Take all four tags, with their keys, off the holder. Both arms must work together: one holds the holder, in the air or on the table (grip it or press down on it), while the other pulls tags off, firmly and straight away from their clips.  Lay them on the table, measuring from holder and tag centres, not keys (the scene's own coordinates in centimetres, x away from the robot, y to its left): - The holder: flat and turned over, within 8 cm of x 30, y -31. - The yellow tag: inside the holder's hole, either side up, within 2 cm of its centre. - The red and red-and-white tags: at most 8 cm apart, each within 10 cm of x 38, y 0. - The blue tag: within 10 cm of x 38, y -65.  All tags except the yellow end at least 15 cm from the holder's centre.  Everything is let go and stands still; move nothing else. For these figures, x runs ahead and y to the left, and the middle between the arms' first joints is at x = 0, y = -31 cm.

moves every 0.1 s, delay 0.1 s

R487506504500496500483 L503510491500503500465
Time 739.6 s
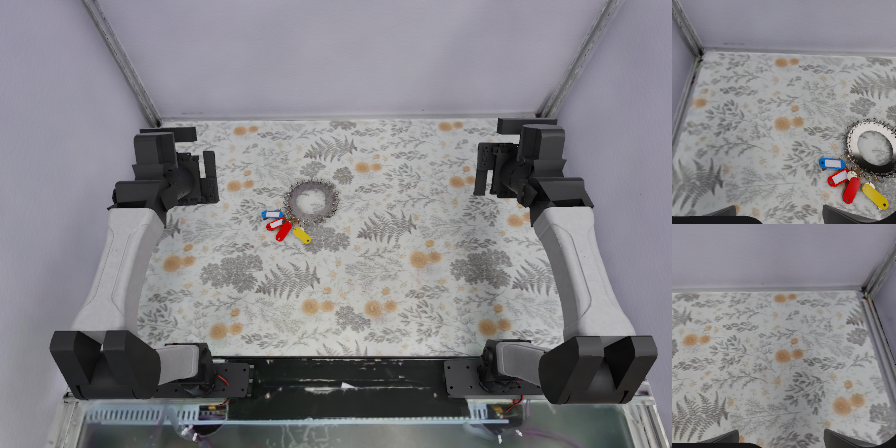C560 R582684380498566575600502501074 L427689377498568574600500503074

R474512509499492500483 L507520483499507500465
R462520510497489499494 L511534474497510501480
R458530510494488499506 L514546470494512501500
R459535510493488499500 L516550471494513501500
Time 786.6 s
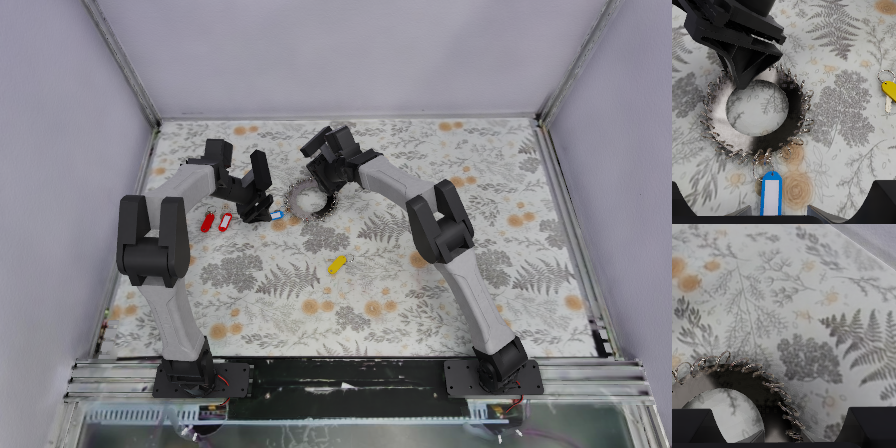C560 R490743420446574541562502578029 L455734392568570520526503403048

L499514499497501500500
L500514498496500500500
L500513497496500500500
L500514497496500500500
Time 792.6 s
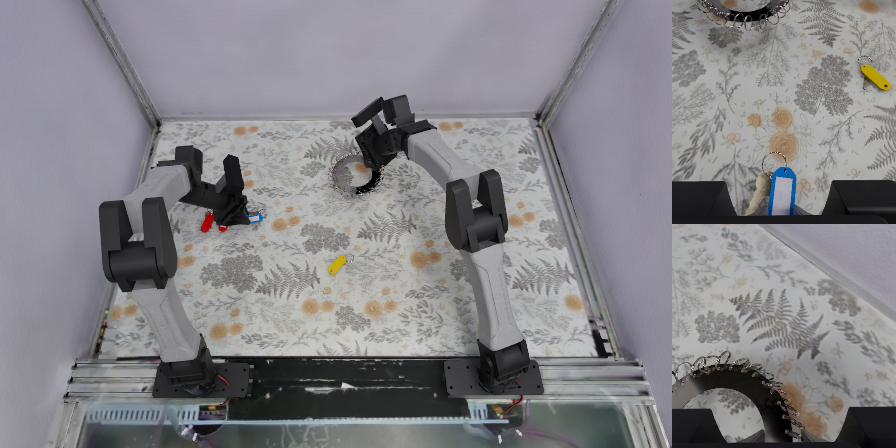C560 R525728432450574545570503572029 L446729386571567519526499404019

R543498477493511498490 L540470497501495500490
R543505473491511498490 L540476493499494500490
R529507481493508498490 L527485490497494500490
R530504480494509498490 L527489489497493500490
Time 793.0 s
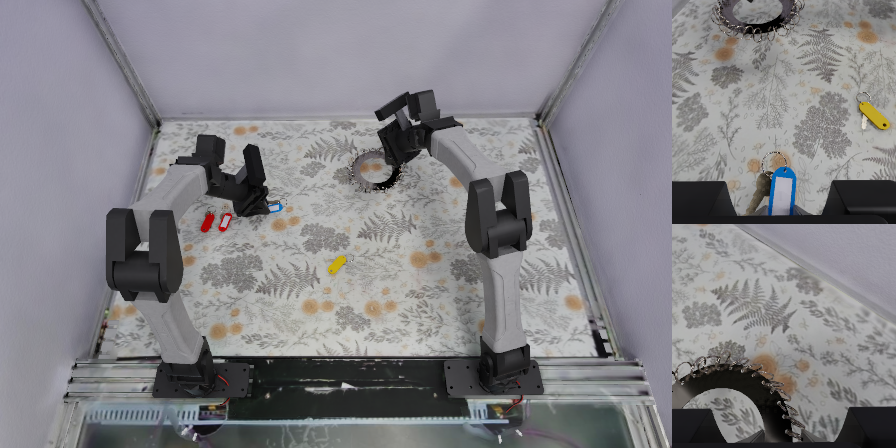C560 R537724427455576547576504565029 L459723387572566522527502404019

R533503475494510498490 L531490490498493500490
R538502470493511498490 L538488489498494500490
R530502480495509499490 L528488488498495500490
R531503479495510499490 L527489490498494500490
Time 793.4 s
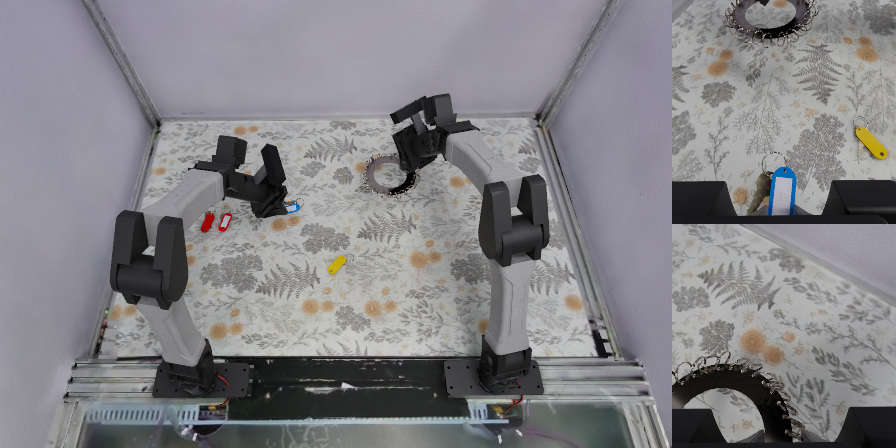C560 R546722421460578548581505559029 L470722386572565523530501404019

R532506472494510499490 L530490492499493500490
R535507466492511499490 L537490492500493500490
R527506476494509499490 L528491489499495500490
R528505476495510499490 L526492489498494500490
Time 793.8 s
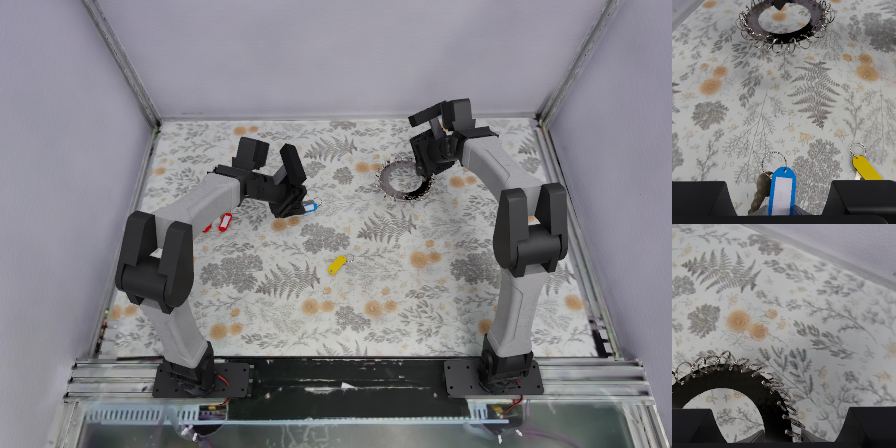C560 R556720415465579550586506551029 L481721385572564525532501405019

R530508469493510499490 L529493492499493500490
R534509463492511498490 L536493493500493500490
R527508474494510499490 L528495491498494500490
R527508472494510499490 L527498493498494500490
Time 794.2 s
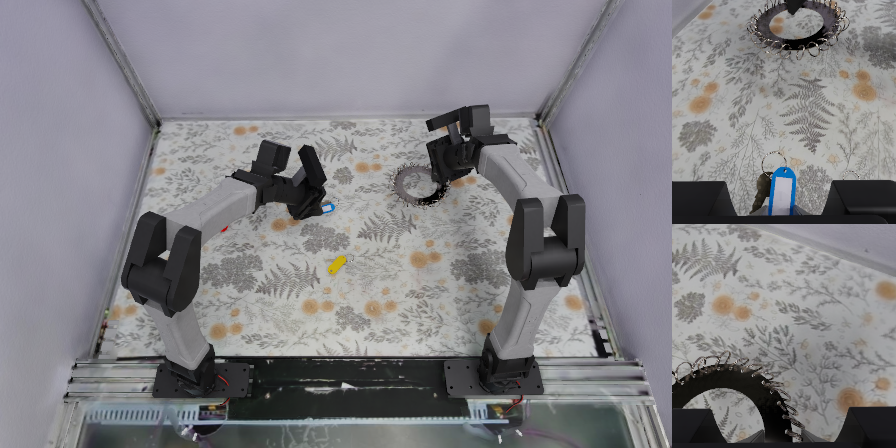C560 R565718408470581551590506544029 L492720383573563527534502406019

R528510468493510499490 L530499496499493500490
R532511462492511499490 L537501497499493500490
R525510471493509499490 L529503496498495501490
R525510470493509499490 L530501499498494500490
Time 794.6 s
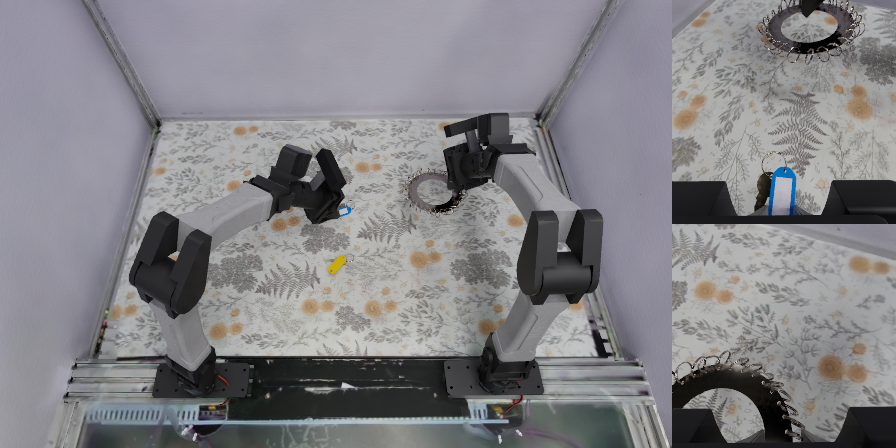C560 R574717400475582551593506535029 L501722381572564528536501407019

R526512466492510499490 L535496504501493499490
R530513459491511499490 L543494505502493498490
R524512469492509499490 L533494501501495499490
R524511469493509499490 L531497500500494499490
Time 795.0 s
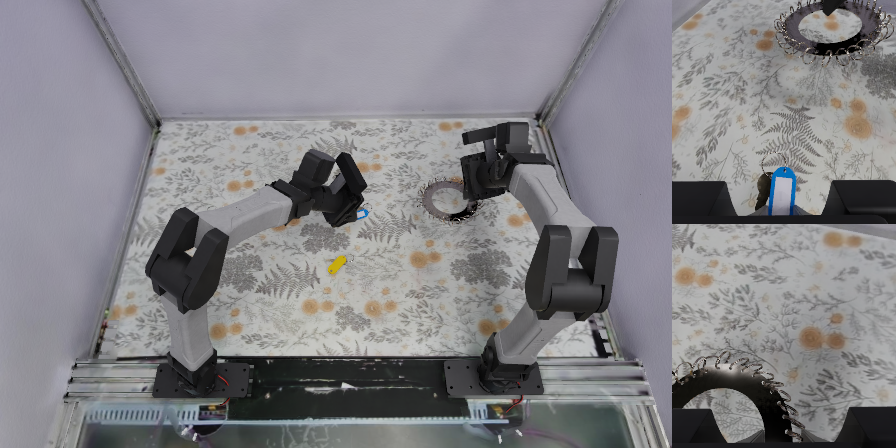C560 R582716392481584551596506527029 L512723381571563530539501408019

R525512466492510499490 L535497502501493498490
R529513458491511500490 L542497503501493498490
R522512469493509500490 L533497499500495499490
R522512468493508499490 L533497500501494498490
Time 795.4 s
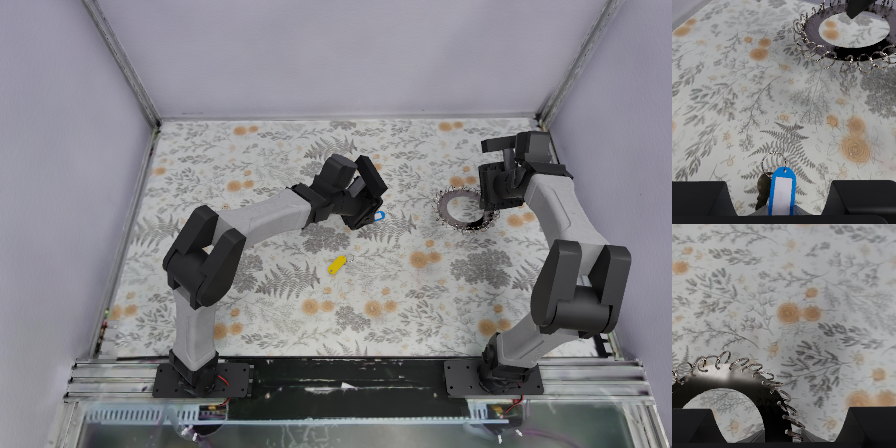C560 R590715384486585551598505517029 L522725380571563532541501409019

R523514464492508499490 L536497503502494498490
R527514457491510500490 L543498503502493497490
R521513468492507500490 L533498499501495498490
R520513469492507499490 L533499498500494498490
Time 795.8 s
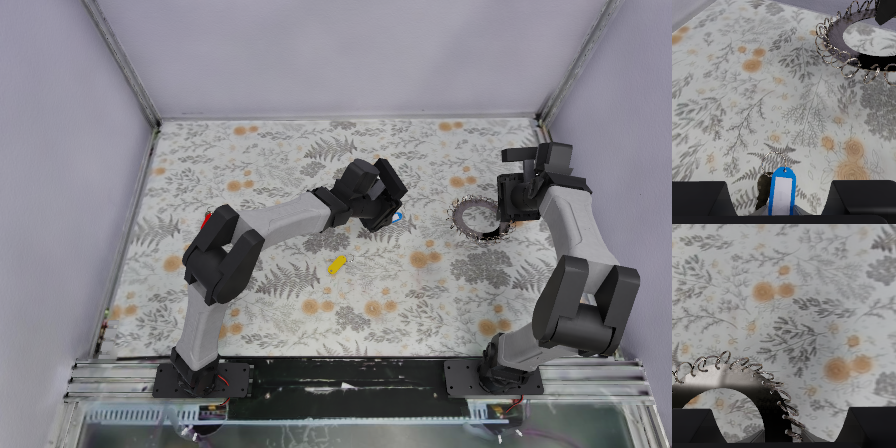C560 R598715375492587549600505507029 L532727380571561535544501410019

R522514465492507500490 L537498501501494498490
R526514457491509500490 L544499501501494497490
R518513467493506500490 L533499498501495498490
R516513468493505500490 L532501497500495498490
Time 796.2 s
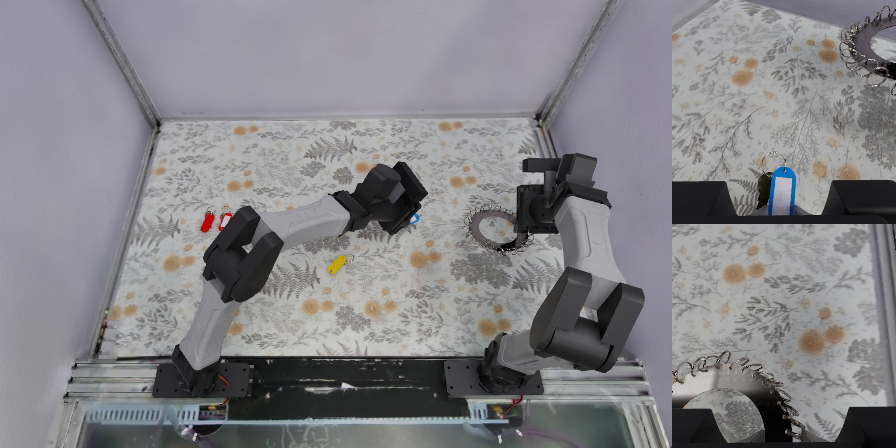C560 R607714367497588547600504498029 L543729380571560537545501411019

R519514464492506500490 L536501499501494498490
R524515457491508501490 L543502499501494497490
R516514468492505501490 L531502496500495498490
R511514472493504501490 L531505494500496499490
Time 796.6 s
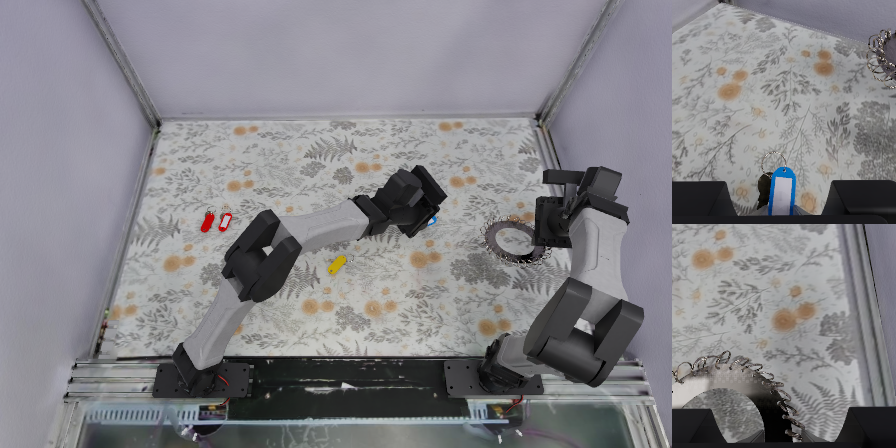C560 R615714358503589545599502489029 L554731380571559539548501412019

R510514473493504502490 L534506497500495499490
R511514469493505502490 L539507498501495499490
R507514476493503502490 L530505494500496499490
R500514483494501503490 L526506493
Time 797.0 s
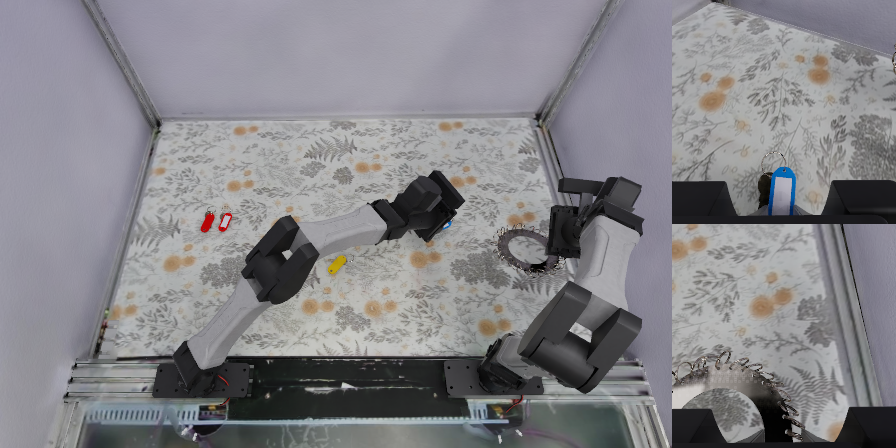C560 R619714352506590543599501484029 L563735379570559540549501413019

R496515488494500504490 L523504496500497499490
R495515489494500504490 L522503498501497498490
R494515489495500504490 L519503496
R494515489495500504490 L516502495
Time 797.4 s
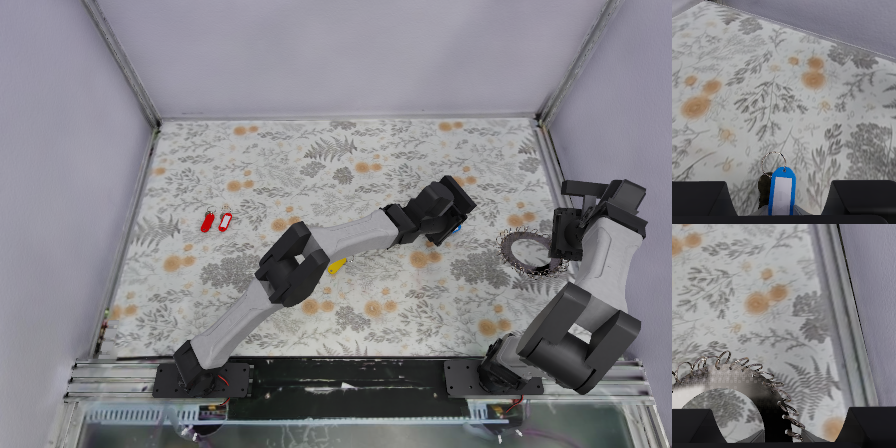C560 R620714352506590543599500485029 L569738380570558541550501413019

R494515489495500504490 L514502496
R494514490495500504490 L512502497
R494514491495500504490 L511503498
R494514491495500504490 L510505498
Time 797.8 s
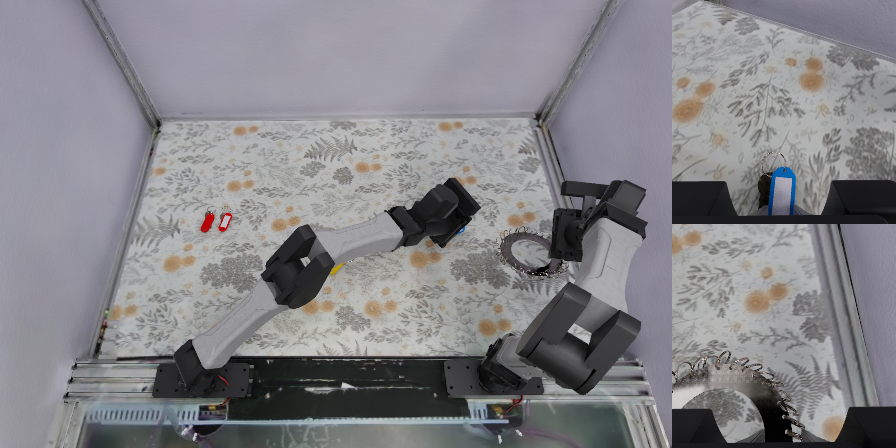C560 R620714352506590543599500485029 L571739380570558542550501414019

R494514491495500504490 L510505497
R494514491495500504490 L509503497
R494513491495500504490 L508500496
R495512492495500504490 L507497496
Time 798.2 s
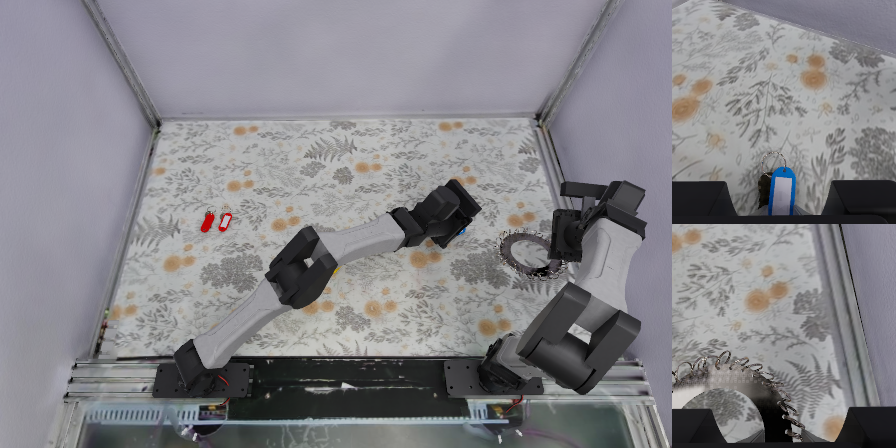C560 R619715351505591541599501485029 L572741381570558542550501414019

R497509494497500503490 L506497495
R498508496497500502490 L506498495
R498508496497500502490 L506498495
R498507497498500502490 L506497495
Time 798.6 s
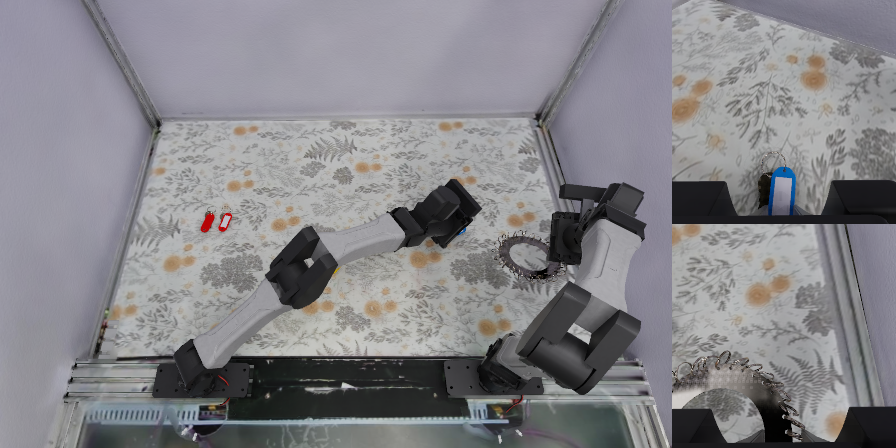C560 R619716350505591541599501485029 L572741381570558542550501414019

R498507497498500502490 L506498495
R498507497498500502490 L506498495
R498507497498500502490 L506497495
R498507497498500502490 L506497495
R498506498 L506498495
R499505499 L506498495
R499504499 L506497495
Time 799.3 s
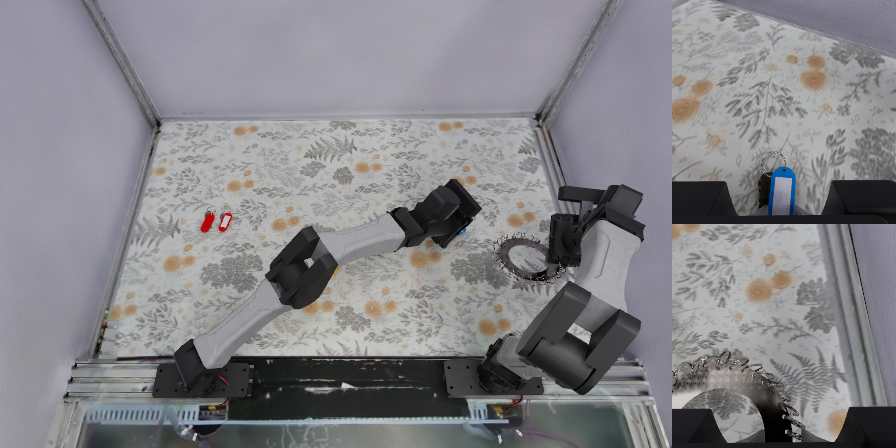C560 R618717349504592540599502485029 L572741381570558542550501414019

R500503500 L506498495
R500503500 L506497495
R500502500 L506497495
R500502500 L506498495
R500502500 L506498495
R500502500 L506498495
R500502500 L506497495
R500502500 L506498495
L505498495
L504498496
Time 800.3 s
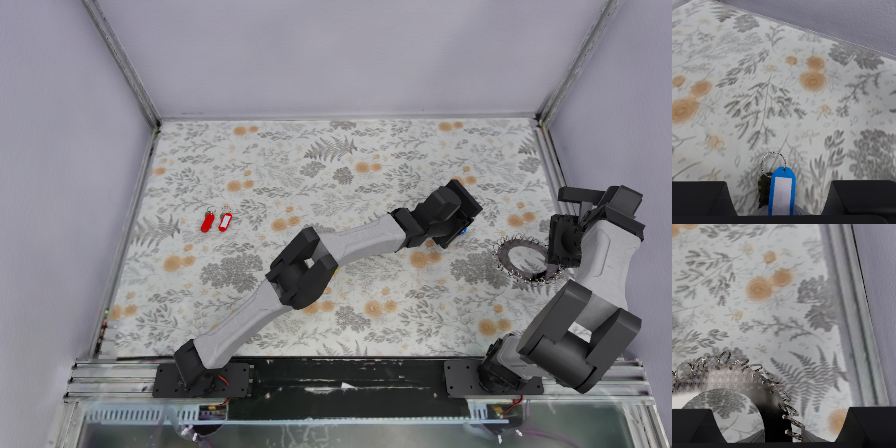C560 R618718349504592539599503485029 L573741380570558542551501414019

L504499497
L504498497
L504498497
L504498497
L504498497
L504498497
L504499497
L502500498
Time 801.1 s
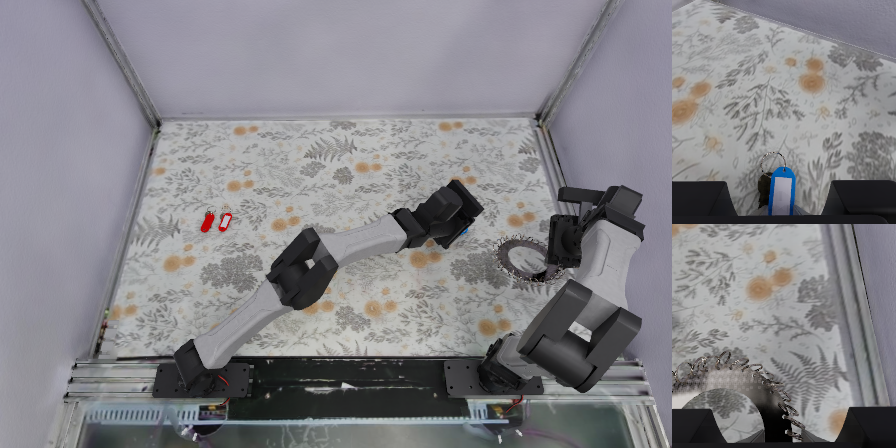C560 R618718349503592539599503485029 L574740380570557543551501414019

hold
hold
hold
L499501501500500501520
L499501501500500501520
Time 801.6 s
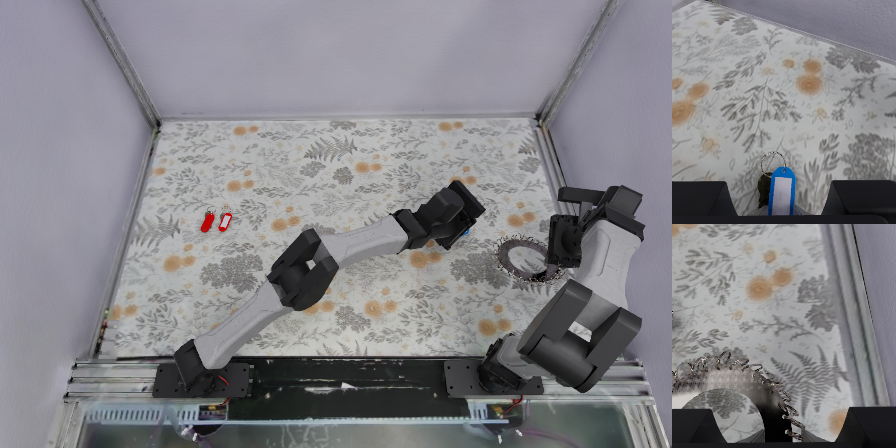C560 R618718349503592539599503485029 L574741379570558542551501414020

L495490498500500500519
L491478495
L485466492
L481449490
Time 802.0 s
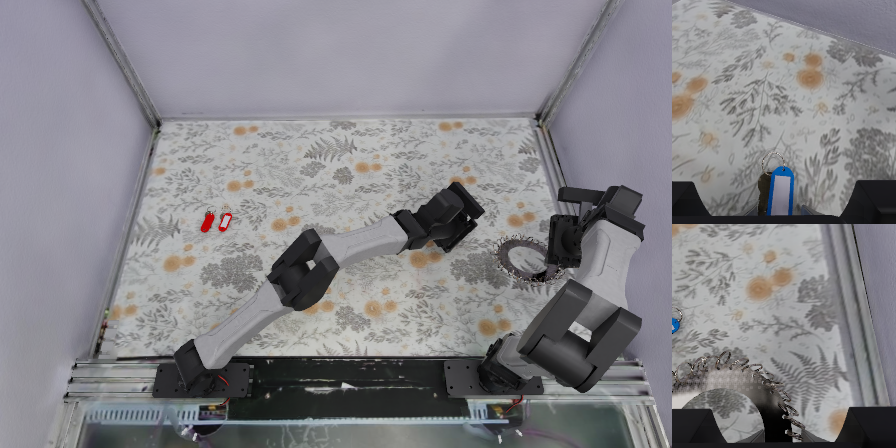C560 R618718349503592539599503485029 L571743378568561541551501414038

L485438492502500497500
R499503511504503501490 L487439494503500495537
R498506521507506503490 L484449495502500495537
R494509532511509506490 L477459494496498492522
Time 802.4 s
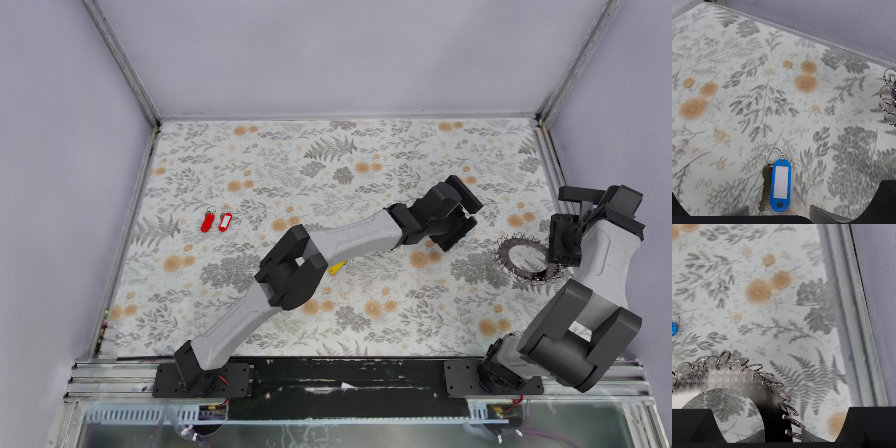C560 R620718352506590543599502483029 L568730376569560542551501414074

R486513536512511510490 L474462494490497488500
R483511529510509511490 L478465495489497488500
R480510529510510513490 L476459498487496485500
R479510534512510514490 L475456498485496483500
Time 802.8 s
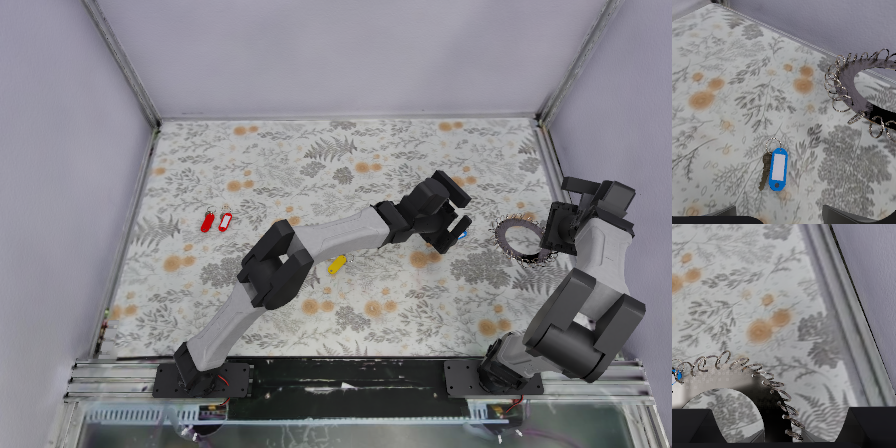C560 R619721363505584554596511475029 L562725374572557540555489417074

R480508528510508512490 L478461495487497486500
R476508526509508515490 L478458495486497484500
R474507531511509517490 L476457493485497482500
R478505526509507514490 L479464492487498486500
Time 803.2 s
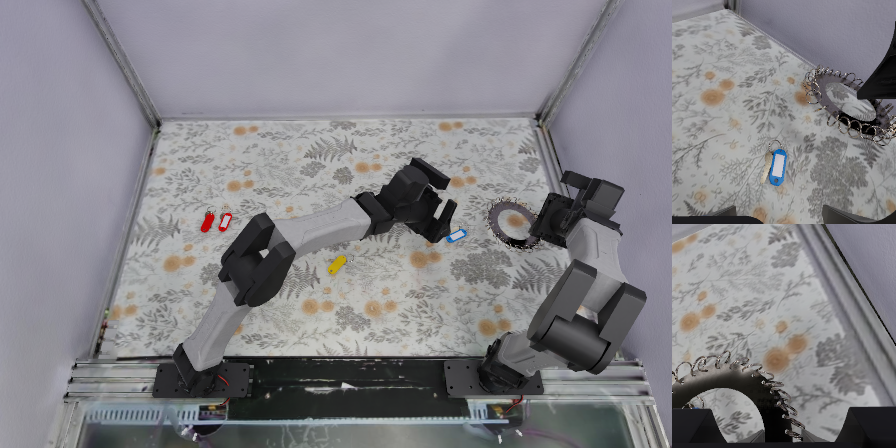C560 R615723374502575566592524470029 L557718374577552536556470423074

R473505524509507517490 L476461494486498485500
R471503528511507518490 L474459494484497482500
R466501532513506522490 L469455493481497480500
R461502530512505525490 L467452495480496479500
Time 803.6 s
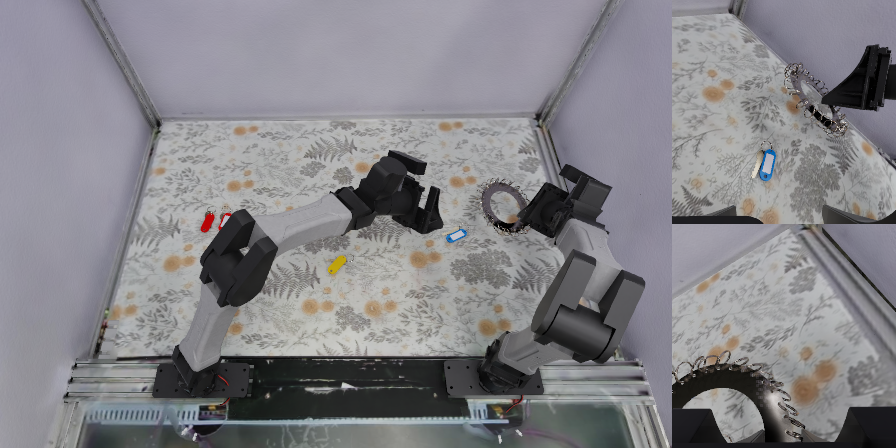C560 R609723385497564576586540469029 L551710374583545533554451432074

R459500526511504526490 L469450495479496479500
R457498524510503527490 L470451493479497479500
R455495520510502528490 L471453492478497480500
R455494517509501529490 L471454493478497480500
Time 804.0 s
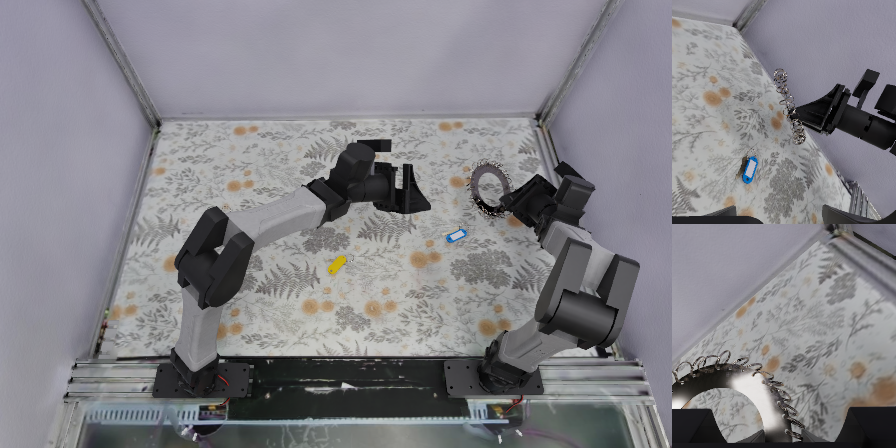C560 R599722395487549586575562476029 L543698376588534532546429447074

R454493512507499530490 L473453496478497480500
R454492510506498530490 L475452497478497480500
R453490506505496530490 L481453500478497480500
R453489502504495530490 L486453503477497480500
